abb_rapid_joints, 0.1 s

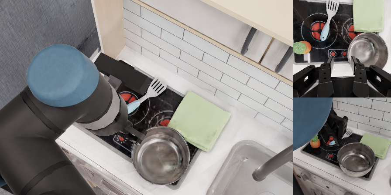R joints -196 -106 152 -149 -94 -17, 329 27 97, 19 -12 -97, 0 -99 13, 36. Camera 155 -139 771, 34 23 -91, 55 -84 0
MoveAbsJ [-196.4,-105.7,151.9,-148.8,-93.6,-17.3], vmax, fine, tool0;
g_MoveTo 36.0;

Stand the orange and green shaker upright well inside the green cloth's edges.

MoveAbsJ [-187.3,-103.8,153.4,-155.5,-90.0,-7.7], vmax, fine, tool0;
g_MoveTo 61.9;
